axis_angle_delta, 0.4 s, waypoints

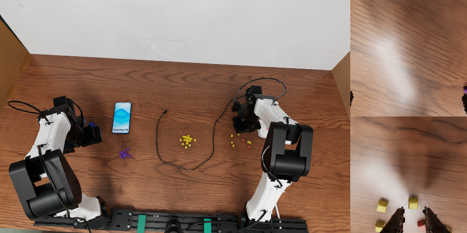R 373 -271 28, 1 0 -100, 19 -98 0, 16. L 250 355 87, -1 -1 -100, 39 -92 0, 94. Camera -13 16 884, 46 0 -89, 5 -100 2

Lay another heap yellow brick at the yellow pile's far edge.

right position: -0.1 0.0 -1.5; rotation: 0.00 0.99 0.10 1.6; gripper: 1.7
left position: 0.0 0.0 0.0; rotation: -0.67 0.50 -0.56 0.2; gripper: 9.5
